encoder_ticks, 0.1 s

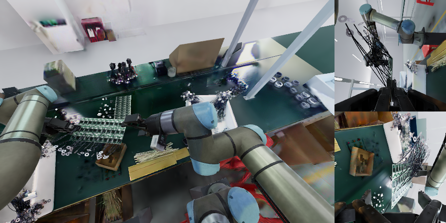R joints 87 -115 134 -141 -39 38, 382 69 326, 37 76 -53, 22 49 85, 88. L joints 104 -46 63 -10 -140 96, 487 299 281, -43 -90 7, -3 -6 -100, 3. Camera 151 -2 779, 49 -18 -85, -33 -94 0
3033,741,3577,447,1603,2476,88,3234,1519,2770,1931,454,3141,3

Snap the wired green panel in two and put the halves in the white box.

3038,742,3581,436,1603,2492,88,3234,1519,2770,1931,454,3141,0
